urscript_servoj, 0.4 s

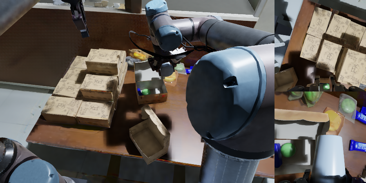R joints 109 -72 91 -109 -103 -178, 544 -39 182, 6 -22 -97, 29 -93 22, 60. L joints 68 -100 85 -78 -92 49, 435 261 423, 2 -6 -100, 94 33 0, 20. Camera -117 -10 764, 66 11 -74, 15 -99 -1
servoj([1.9029, -1.2533, 1.5858, -1.8978, -1.7963, -3.1014]) # right
rq_move(81) # right
servoj([1.1901, -1.7371, 1.4900, -1.3634, -1.6119, 0.8596]) # left
rq_move(197) # left

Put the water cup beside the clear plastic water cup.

servoj([1.8758, -1.2741, 1.5521, -1.8550, -1.7969, -3.1295]) # right
rq_move(199) # right
rq_move(198) # left
